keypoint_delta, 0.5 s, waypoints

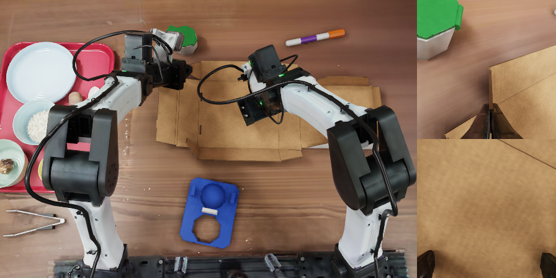R 126 889 352, -9 97 21, 92 0 39, 80. L -59 846 439, 60 66 46, 80 -46 -39, 2. Camera 905, -1 96 29, 100 1 0

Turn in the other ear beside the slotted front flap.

R501506500506501495498501491 L539516441443480573445467567
